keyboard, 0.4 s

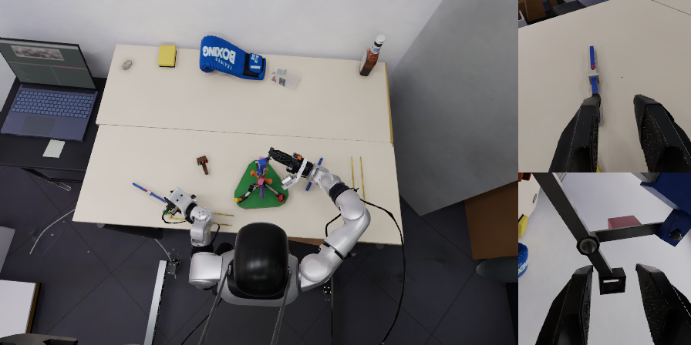R 54 870 373, -91 -13 39, -10 -85 -52, 32. L -298 1006 267, -79 34 51, 56 7 82, 24. Camera 1079, 1 94 33, 100 -1 0

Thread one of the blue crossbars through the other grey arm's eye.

L> a20 f16 w1 k2 q3 l6 x1
